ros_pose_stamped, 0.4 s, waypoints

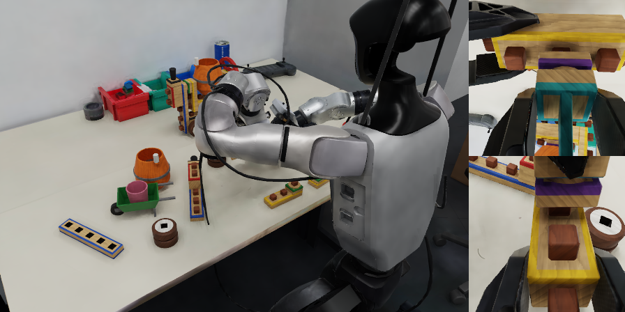R 321 32 88, 29 88 -38, 95 -23 20, 31. L 321 69 138, 43 -22 -87, 24 96 -13, 31. Camera -325 574 625, 67 -49 -57, -59 -81 0
right_pose: {position: {x: 0.3215, y: 0.0316, z: 0.0881}, orientation: {x: -0.618, y: -0.558, z: -0.481, w: 0.276}}
right_gripper: {position: 0.0312}
left_pose: {position: {x: 0.3210, y: 0.0691, z: 0.1378}, orientation: {x: 0.104, y: 0.962, z: -0.091, w: 0.236}}
left_gripper: {position: 0.0307}

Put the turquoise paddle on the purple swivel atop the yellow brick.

right_pose: {position: {x: 0.3210, y: 0.0322, z: 0.0890}, orientation: {x: -0.616, y: -0.559, z: -0.481, w: 0.277}}
right_gripper: {position: 0.0000}
left_pose: {position: {x: 0.3174, y: 0.0687, z: 0.1376}, orientation: {x: 0.108, y: 0.964, z: -0.094, w: 0.225}}
left_gripper: {position: 0.0001}
